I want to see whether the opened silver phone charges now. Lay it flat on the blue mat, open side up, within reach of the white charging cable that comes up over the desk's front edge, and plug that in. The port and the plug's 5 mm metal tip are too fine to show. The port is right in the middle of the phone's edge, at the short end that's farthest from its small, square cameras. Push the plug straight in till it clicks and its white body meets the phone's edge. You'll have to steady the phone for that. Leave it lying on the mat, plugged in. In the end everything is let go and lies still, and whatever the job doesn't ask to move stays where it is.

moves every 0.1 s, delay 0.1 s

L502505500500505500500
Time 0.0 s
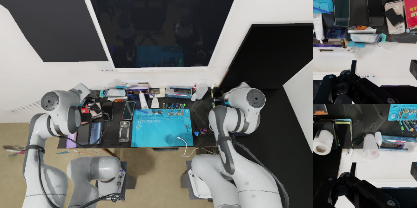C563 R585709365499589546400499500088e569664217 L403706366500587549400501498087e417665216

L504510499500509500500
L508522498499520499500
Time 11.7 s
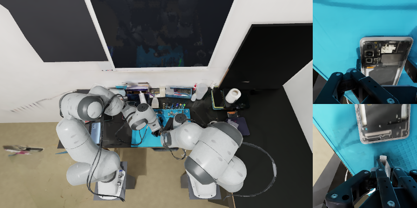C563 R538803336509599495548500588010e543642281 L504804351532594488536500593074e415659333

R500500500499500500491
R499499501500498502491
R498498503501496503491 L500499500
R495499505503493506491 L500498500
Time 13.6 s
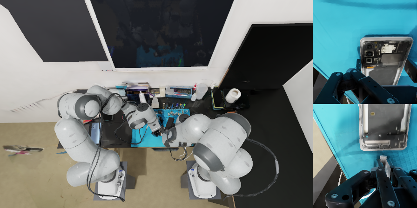C563 R535803339499600500536500593010e552640290 L504803351532594488536500593074e412660334

R498500500
R497500502
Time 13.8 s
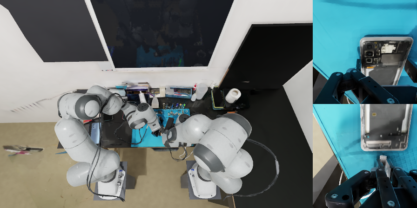C563 R535803339499600500536501593010e552640289 L504803351532594488536500593074e412660334

R495499503e492502495
R494500501e489502493
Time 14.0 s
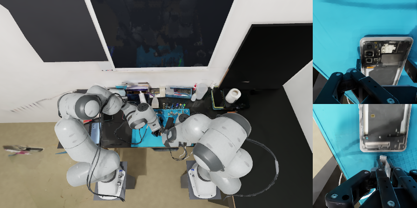C563 R534803340499600500536501593010e551640289 L504803351532594488536500593074e412660334

R493500502
R492499503
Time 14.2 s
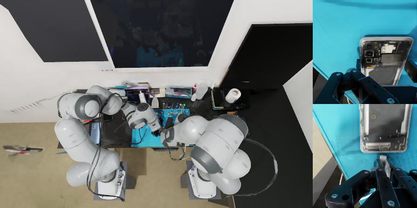C563 R534803340500600500536500593010e549641288 L504803351532594488536500593074e412660334

R492498503
R491499503
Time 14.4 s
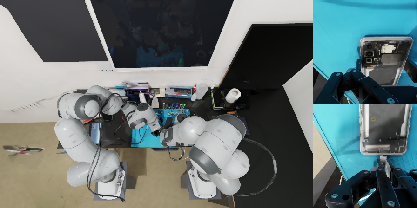C563 R533803340500600500536500593010e548641288 L504803351532594488536500593074e412660334

R491499503
R489498504
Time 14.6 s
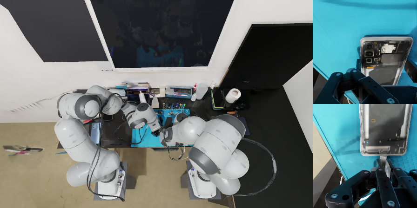C563 R532803340500600500536500593010e547641288 L504804351532594488536500593074e412660334

R500500500500500500491 L502500499
L503500498
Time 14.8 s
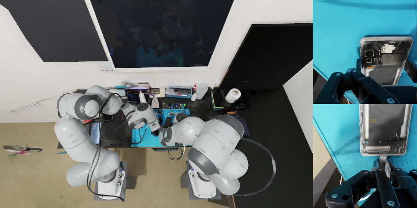C563 R532803341500600499536500593010e546641288 L504804351532594488536500593074e412660334

L503499498
R500499500 L503499498
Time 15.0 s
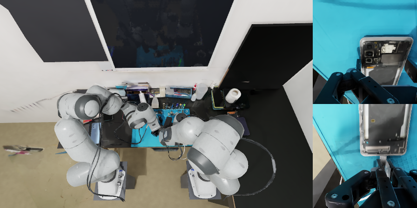C563 R532803341500600500536500593010e546641288 L504804352532594488536500593074e412660334

R500498499 L503499498
R500497499 L502500498
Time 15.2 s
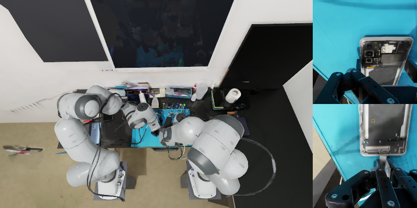C563 R532803341500600499536500593010e546641288 L504804352532594488536500593074e412660334

R499497499 L501500498
R497498501
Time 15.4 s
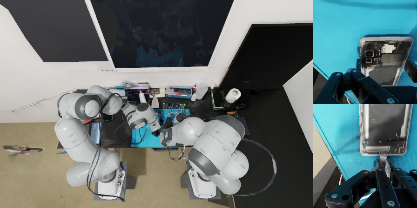C563 R533803340501600499536500593010e547641287 L505803351532594488537499593074e412660334

R496499501
R496499502
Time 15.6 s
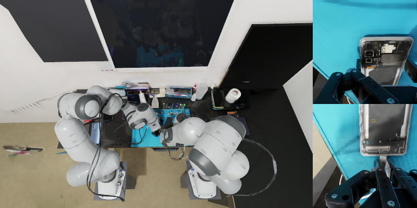C563 R533803340501600499536500593010e547641287 L505803351532594488536499593074e412660334

R497499502
R497499501
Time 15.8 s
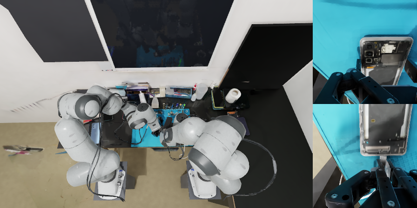C563 R533803340501600499536500593010e547641287 L504803351532594488536500593074e412660334

R498499501
R498499501
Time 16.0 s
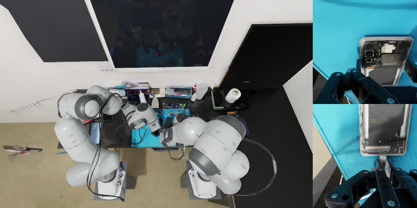C563 R533803340501600499536501593010e547641287 L504804351532594488536500593074e412660334

R498499501
R498499501
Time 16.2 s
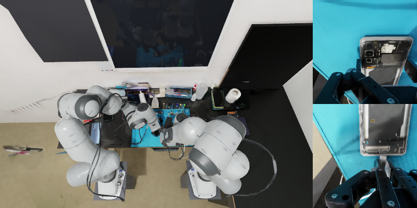C563 R533802340500600499536500593010e547641287 L504804351532594488536500593074e412660334

R498499501500500500530 L501500500500500500514
R498499501500500500530 L501500500500500500514
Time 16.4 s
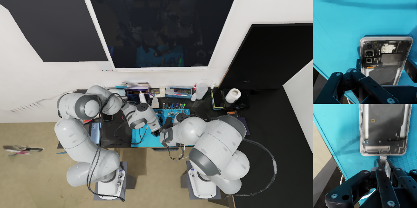C563 R532802340500600499536500593010e547641287 L504804351532594488536500593074e412660334

R499499501500500500529 L501499500500500500514
R504501497499500499519 L499499501500500500508
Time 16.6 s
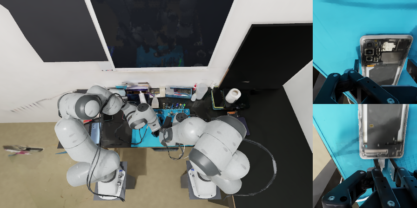C563 R531802341500600500536500593024e548641287 L505803351532594488537500593083e412660334

R503495499500500500510 L498494502e486502500
R500488500 L498488501e481501498
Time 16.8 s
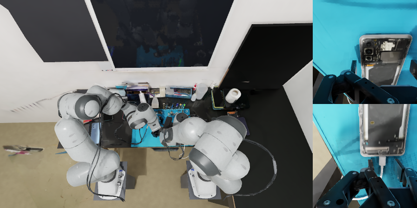C563 R532802341500600499536501593039e548641286 L505803351532594488537500593087e411660334

R503475498e484505431 L493476503
R504463498e478515402 L488467504
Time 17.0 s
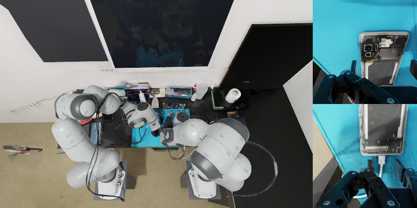C563 R533799340500600499536501593040e547641280 L504800351532594488537499593087e407660333

R501459498e485520401 L483467504
R501466495 L482473504
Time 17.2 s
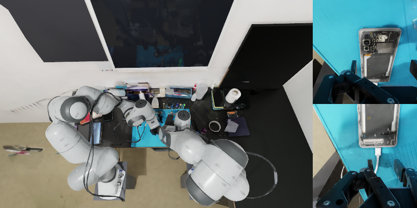C563 R533791340501600500536500593040e543644262 L502793353532594488536499593087e401658329

R508484497 L489484502
R504488501 L494490501
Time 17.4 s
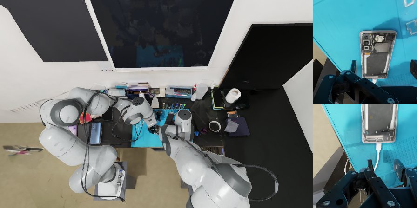C563 R534786339500600500536500593040e543648248 L498788354532594488536499593087e396656325

R500494500 L498496499
R500497499 L499498499
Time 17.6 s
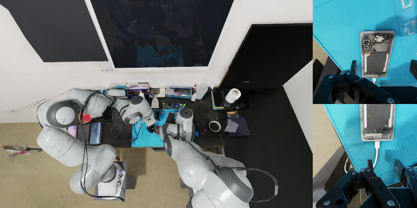C563 R535784340500600500536500593040e543648246 L497786354532594488537499593087e393656323

hold
hold
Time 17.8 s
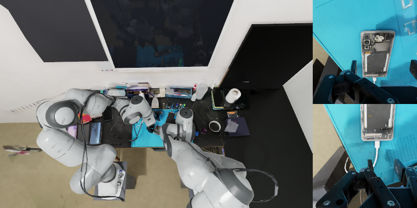C563 R535784340500600500536500593040e543649245 L497786354532594488537499593087e393656323

hold
hold
hold
